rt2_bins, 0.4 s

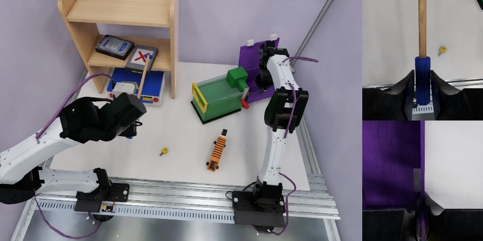R 491 -359 107, 17 -41 -89, -92 -39 0, 4. L 163 175 284, 71 -7 -70, -7 -100 3, 21. Camera -180 0 888, 52 2 -85, 6 -100 2

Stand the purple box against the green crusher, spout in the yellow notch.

0 126 131 128 128 127 128 255 112 128 122 128 123 128 255
